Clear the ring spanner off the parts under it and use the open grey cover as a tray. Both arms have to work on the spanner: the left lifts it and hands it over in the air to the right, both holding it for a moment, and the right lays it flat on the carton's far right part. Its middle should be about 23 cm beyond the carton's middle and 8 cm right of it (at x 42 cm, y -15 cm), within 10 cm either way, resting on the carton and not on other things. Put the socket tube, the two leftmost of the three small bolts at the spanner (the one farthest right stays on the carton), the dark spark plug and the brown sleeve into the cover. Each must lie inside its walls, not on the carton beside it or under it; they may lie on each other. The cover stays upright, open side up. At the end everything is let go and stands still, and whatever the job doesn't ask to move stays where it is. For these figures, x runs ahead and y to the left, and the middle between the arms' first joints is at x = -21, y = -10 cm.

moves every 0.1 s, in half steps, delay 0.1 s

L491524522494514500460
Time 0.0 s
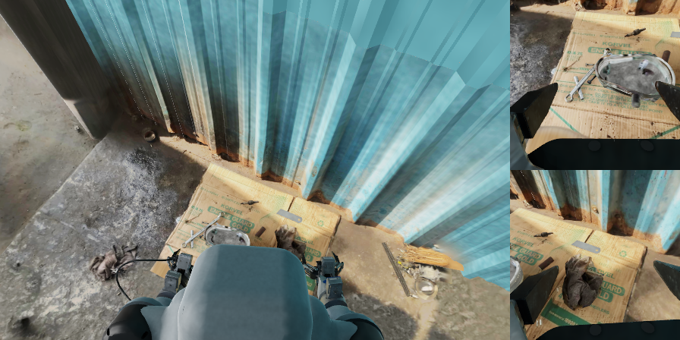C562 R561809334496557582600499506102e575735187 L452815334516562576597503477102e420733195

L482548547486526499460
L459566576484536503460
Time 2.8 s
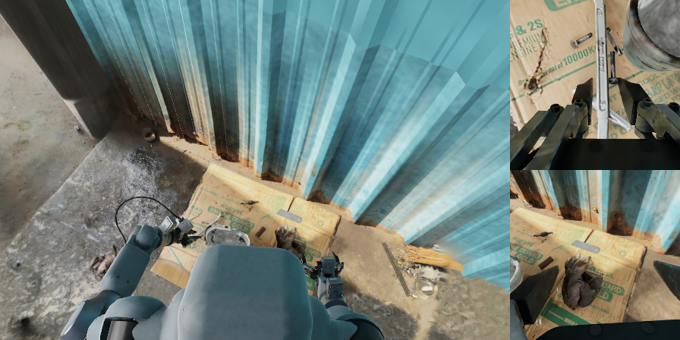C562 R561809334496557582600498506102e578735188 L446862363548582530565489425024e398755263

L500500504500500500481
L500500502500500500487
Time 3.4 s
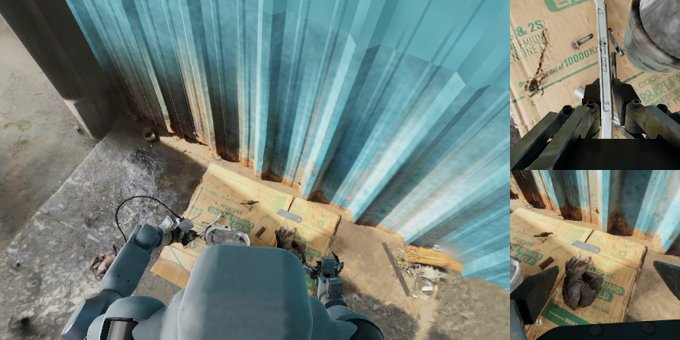C562 R560810334494558581600499508098e580736189 L446862363548583530565489425014e398754263

R415528572488446497460 L500392506
R411534572486446495460 L502372510
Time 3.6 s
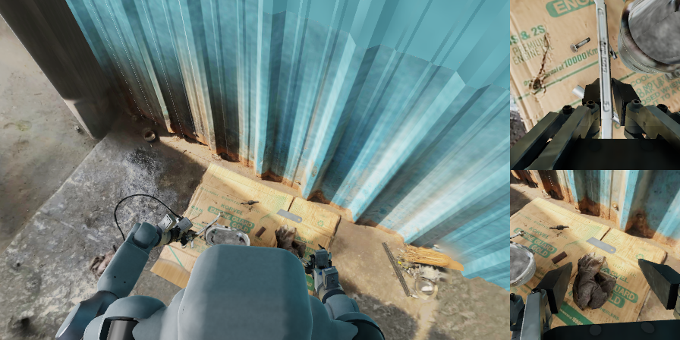C562 R552812340481562577597499525068e587741198 L446855362548583529565488425014e395752261

R407532576488444495472 L533402526508524500490
R409536574490444492484e570546671 L562440543510544500490
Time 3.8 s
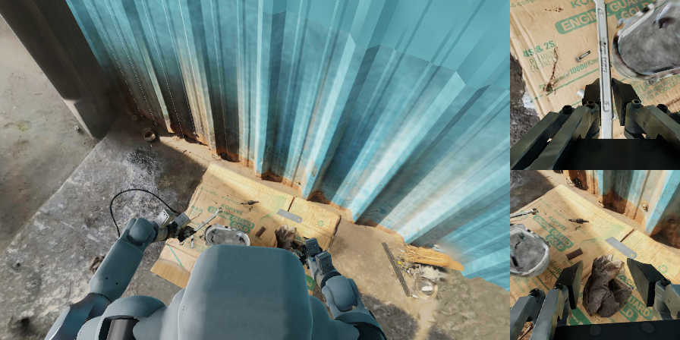C562 R542816347467566568590499544045e595747212 L446844363548583528563489423014e391749261

R415538574489444488495 L572476551510552500490
R413540572489444488500 L566494551508554500490
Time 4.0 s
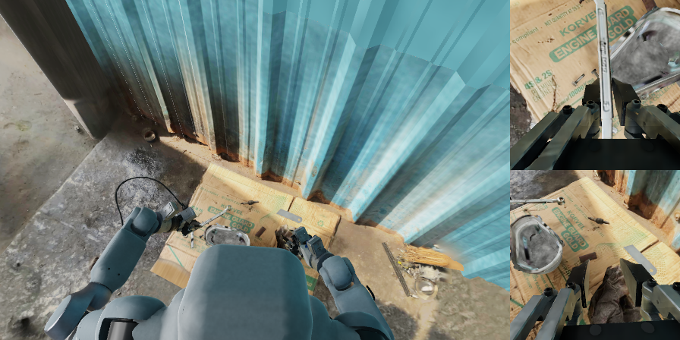C562 R532819354456569558579499561035e602751229 L454839367553582522549492413014e391748268

R413538576489444488500 L568502549506554500490
R415540576491444486500 L566502551506552498490
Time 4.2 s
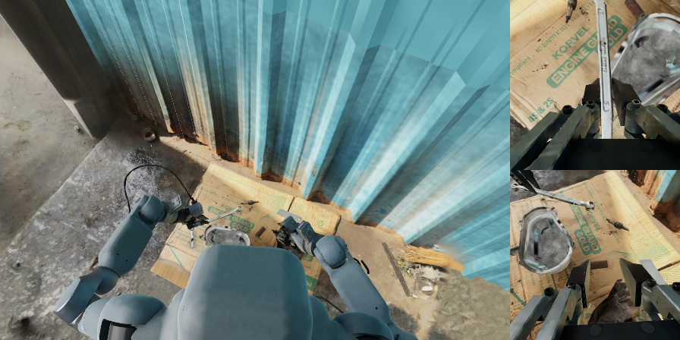C562 R523823361448573545565499576035e604754248 L461839372557581513530494405014e394749279

R413540578493444484500 L562502551506550498490
R413540576493444484500 L558504549506550498490
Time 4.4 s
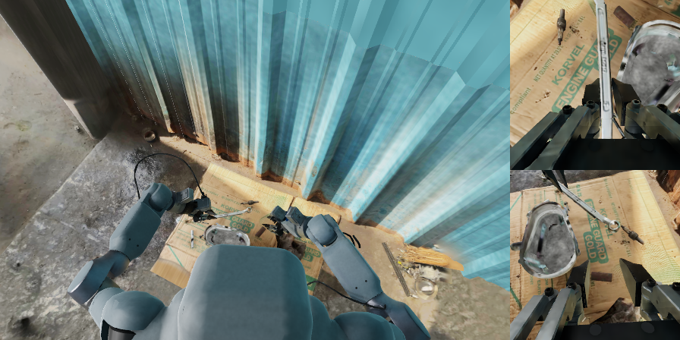C562 R514826368443576532548499588035e602755267 L468839376560580504511496401014e400749291

R425536568493452486500 L548500542506540498490
R441534561495460486500 L538500536504532498490
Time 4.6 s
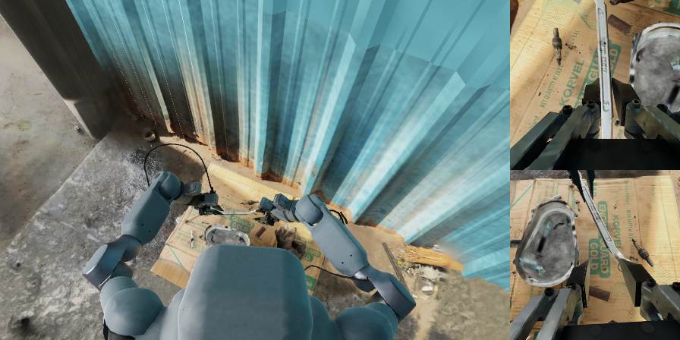C562 R504829375442579519529499596035e595753285 L475839380561579495494499400014e407749301

R474526533498480490500 L515504517500516500490
R497512512 L502502510
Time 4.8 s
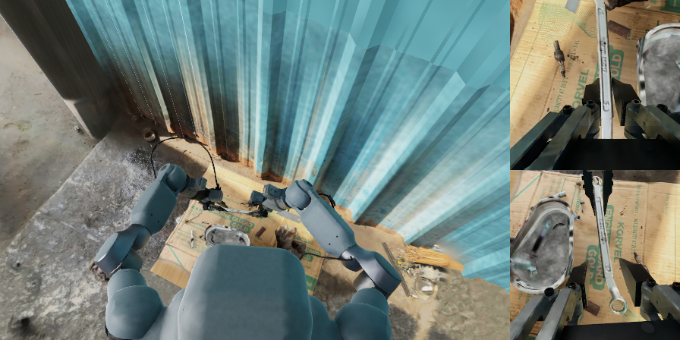C562 R498831380443581511517499598035e589751296 L479839383561579490484500401014e413747308

R510510498 L492502500
R504504496
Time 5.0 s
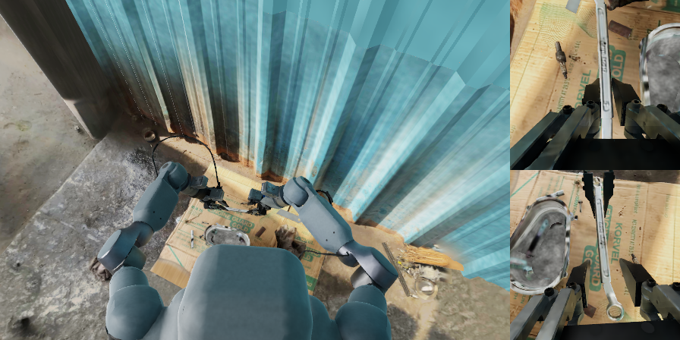C562 R498832381444582511517499599035e588750299 L479840384560579490483500401014e414747309

R502504496
R502504498
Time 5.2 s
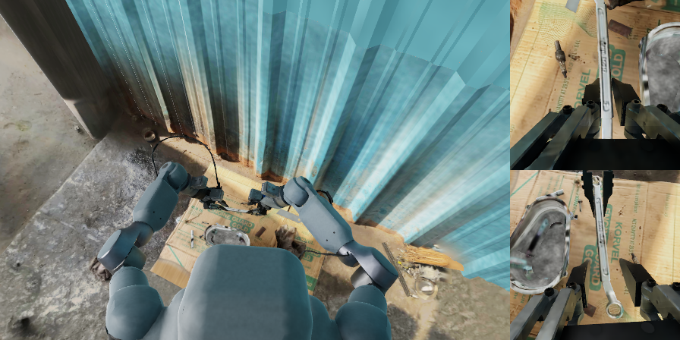C562 R498832381444582511517499599035e588750299 L478840384560579490484500401014e414747309

hold
hold
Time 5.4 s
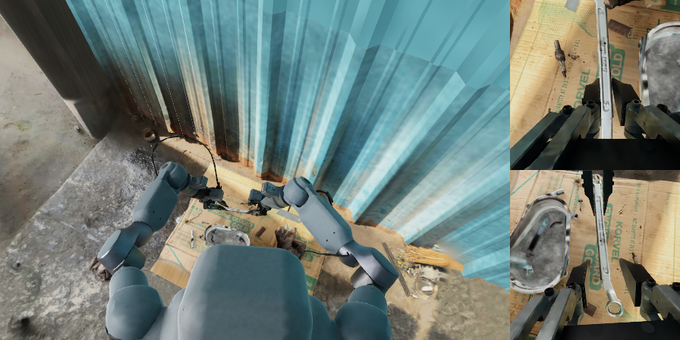C562 R499832380444582511517499599035e588750298 L478840384560579490483500401014e414747309

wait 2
R488518501
R476536503
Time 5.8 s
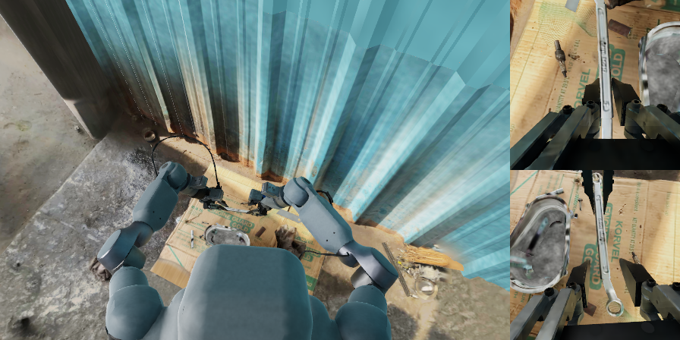C562 R499833381444582511517499599035e587751299 L478840384560579490483500401014e414747310

R470542501
R476540501
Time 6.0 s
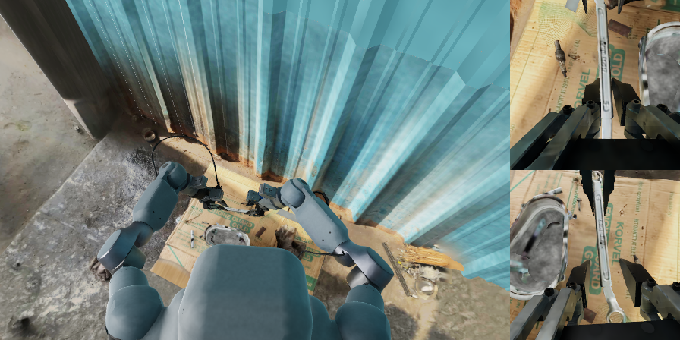C562 R496837381444582511517499599035e584752299 L478840384560579490483500401014e414747309

R486528503
R492516500
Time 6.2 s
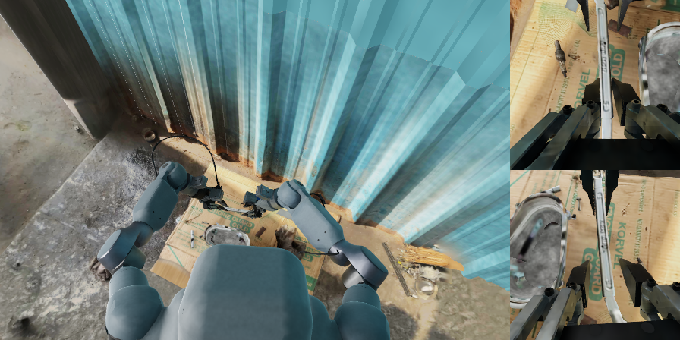C562 R493840381444582510517499599035e581752300 L478840384560579490483500401014e414747310

R498506502500500500466
R498500502500500500466
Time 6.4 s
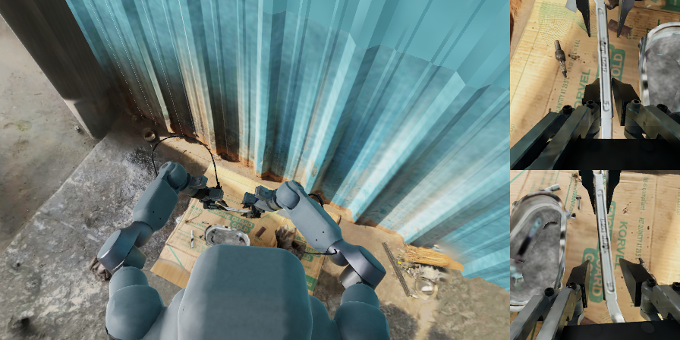C562 R493842381444582510517499599030e580753300 L478840384560579490483500401014e414747310

R498498502500500500476
R498498500500500500487
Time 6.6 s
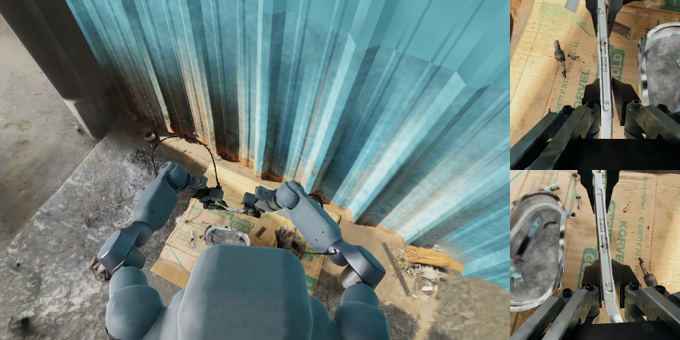C562 R493842381444582510517499599014e580753300 L478840383560579489483499401014e414747310

R498498500500500500487
R498498502500500502487
hold
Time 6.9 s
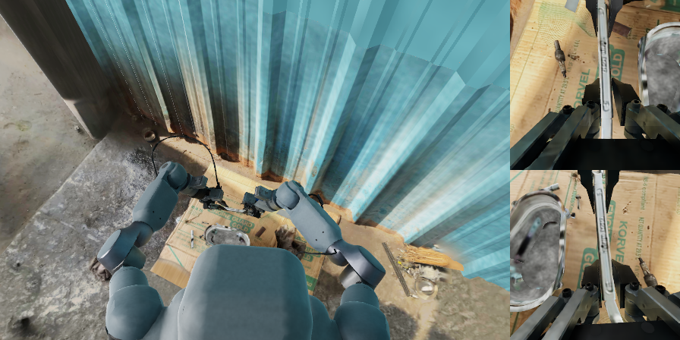C562 R493842381444582510517499599014e580753300 L478840384560579489483499401014e414747309

hold
hold
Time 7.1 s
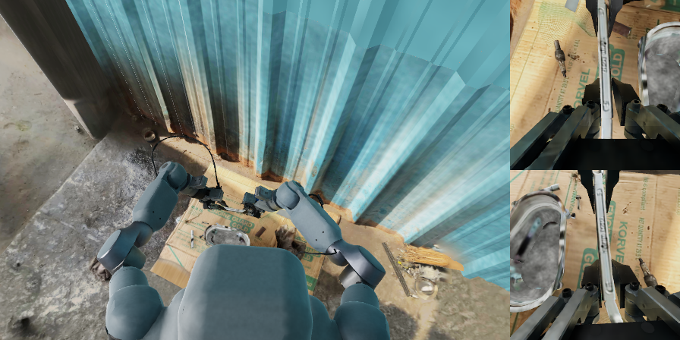C562 R493842381444582510517499599014e580753300 L478840384560579489483499401014e414747309

hold
L502500500500500500518
L502500500500500500519
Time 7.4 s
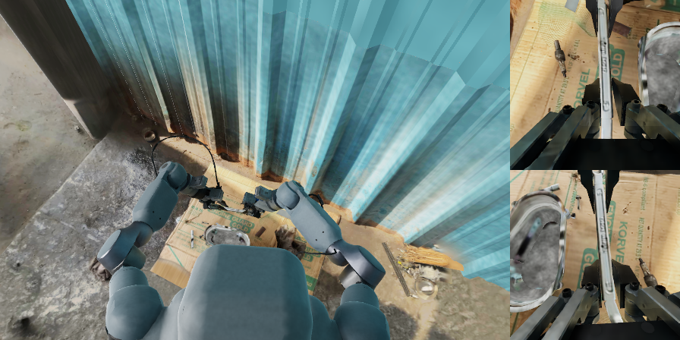C562 R493842381444582510517499599014e580753300 L478840384560579489483499401015e414747310

L500500500500500500516
L500502498500500500505
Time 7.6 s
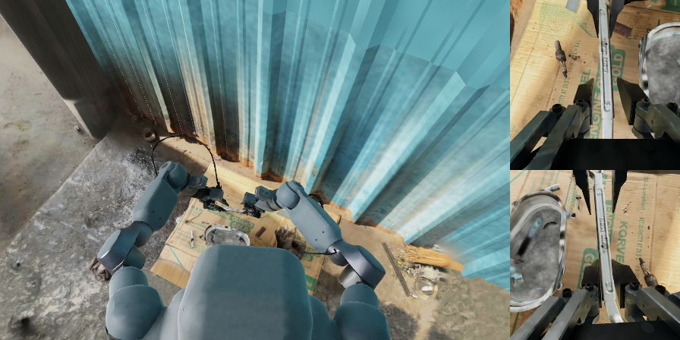C562 R493842381444582510517499599014e580753300 L478840384560579490483500401028e414747310

hold
hold
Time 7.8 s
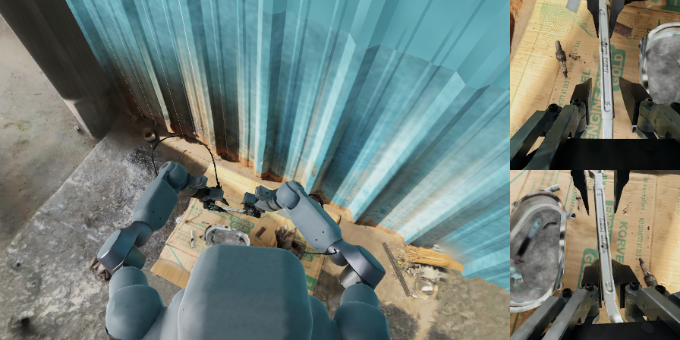C562 R493842381444582510517499599014e580753300 L478840384560579490483500401031e414747310

hold
L484488497500516506500
L468474495503534512500
R533508521502506498490 L454472496507546518500
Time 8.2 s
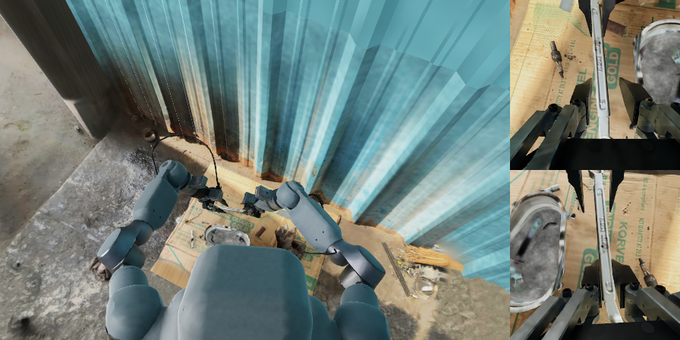C562 R493842381444582510517499599014e580753300 L476838383557581485476499403031e414746311

R564514543506512498490 L445484487509550520500
R601524563508520498490 L441502473509552520495e481462529
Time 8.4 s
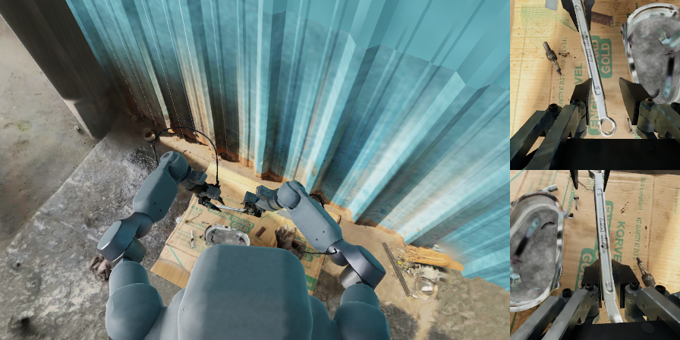C562 R496842383444582512519498598014e581752300 L472835382549584479460500408031e414742315

R613528571506524498490 L436514465511554520495e473462519
R617530571506524498490 L434524459513556519500
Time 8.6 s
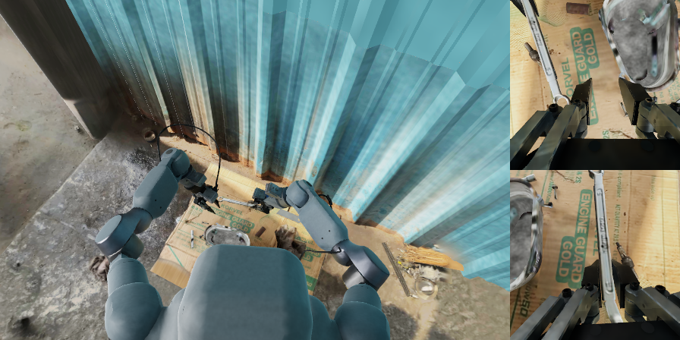C562 R505844390445581519526495597014e583752300 L466836379539588473443501418029e412739318

R615528571506524498490 L438530455515554517500
R609534567506524496490 L440532453515554513500
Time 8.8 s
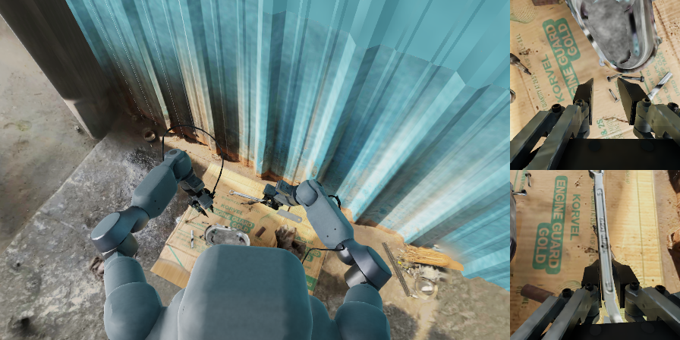C562 R516847397447581525533493594014e584751300 L459838375528592472428500430027e409737318

R601542561506524496490 L439534447515554511500e449472486
R564546537506518498490 L444534449517554511500e445466485
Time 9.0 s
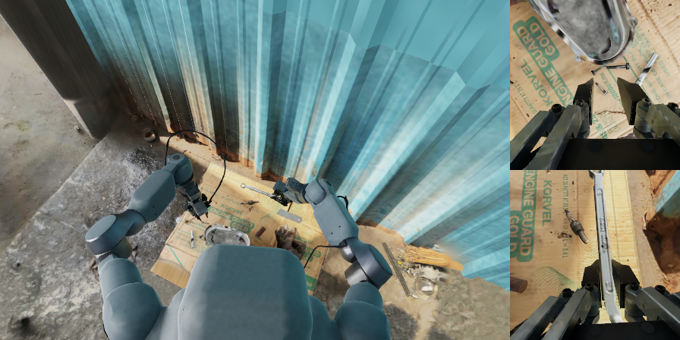C562 R526850404450581531541490591014e583750302 L453842371519594473417501445027e405735316

R535548516504514498490 L440534451519556511500
R512530501500506498490 L456536458516554505500
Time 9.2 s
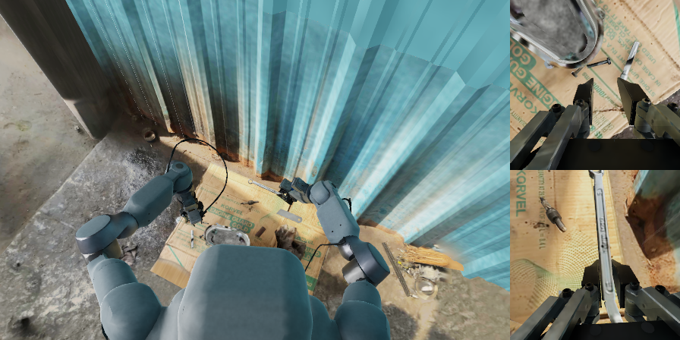C562 R532854408453580536546488588014e581750303 L447845367510597477408500461027e400733314

R506514498 L464540458514550505500
R506502500 L479536471512536503500e478482495
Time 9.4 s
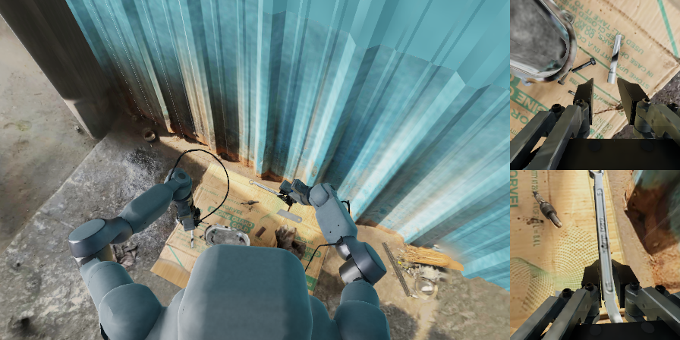C562 R532857407453581537548488587014e580751303 L442849364504598482402500479027e396731311

L493530480508526500500e488478509
L492514494504514502500
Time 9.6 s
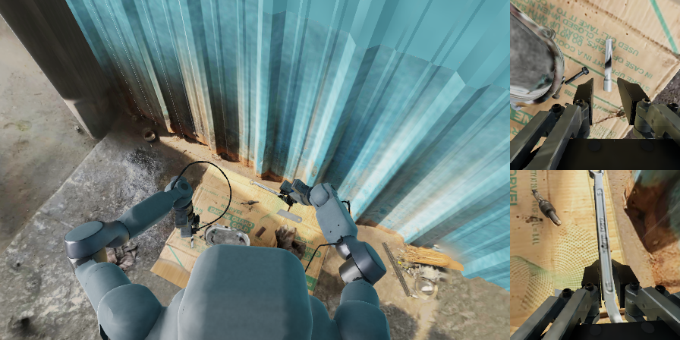C562 R532857408453581537548488587014e580751303 L441853361502599485400501491027e394730310

L492504498
L494500500
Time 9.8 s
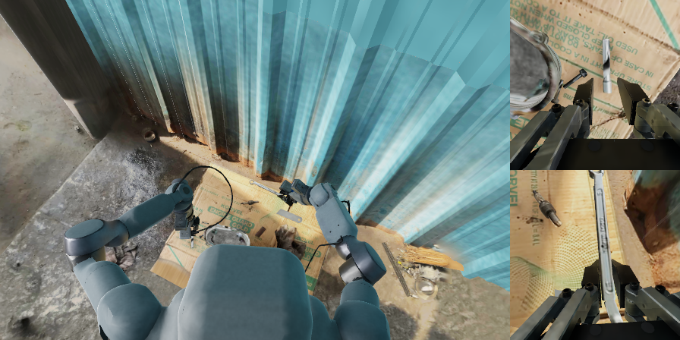C562 R532857408453581537547488587014e580751303 L441854361501599486400500495027e394729311

L496500500
L496500498
L494500498
L496500498
hold
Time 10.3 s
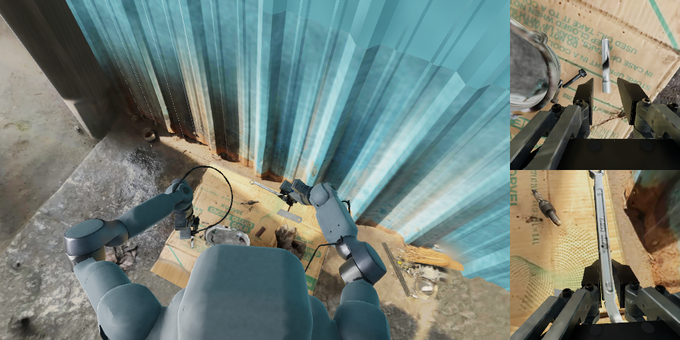C562 R533857408454581536547488587014e580751303 L440854361501599486400500495027e394729311

hold
hold
